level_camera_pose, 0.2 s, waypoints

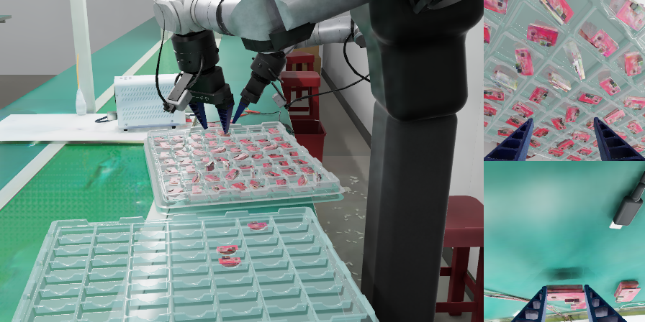R -18 456 1764, -42 90 6, -15 0 -99, 34. L -61 354 1294, 15 97 21, -80 0 61, 57. Camera 464, 0 32 95, 100 0 0
R495614691458590506485500401034 L485588573515597521420500561057

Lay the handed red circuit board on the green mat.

R496616691458590507485500401041 L485588574516597521421500561058
